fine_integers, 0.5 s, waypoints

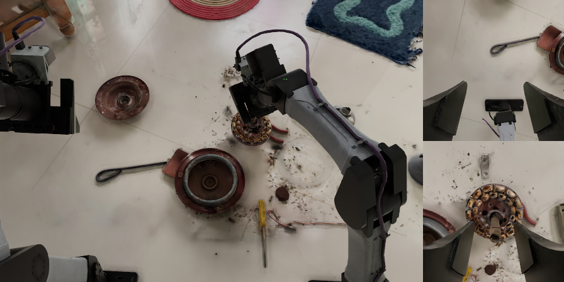R 446 -70 124, 47 25 -85, 48 -88 1, 60. L 280 354 308, 50 -1 -86, -2 -100 0, 87. Camera -30 12 850, 46 3 -88, 4 -100 -1
44592,-6971,12356,-28082,-7139,-8146,5965,28043,35435,30760,30286,-326,8152,8700

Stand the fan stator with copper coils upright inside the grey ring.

45082,-6748,11216,-28127,-7041,-8113,6036,28031,35436,30776,30286,-324,8157,8700
